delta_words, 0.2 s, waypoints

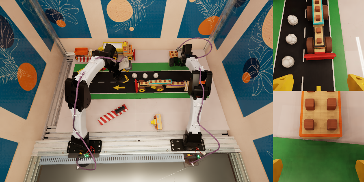R 314 896 772, -8 80 60, 99 2 11, 92. L -60 778 567, 70 72 0, 0 0 -100, 64. Camera 943, 0 87 50, 100 0 0

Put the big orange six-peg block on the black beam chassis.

R left 1 up 10 away 22 tipaway 5 cw 1 open 1 L right 0 tipaway 0 open 1
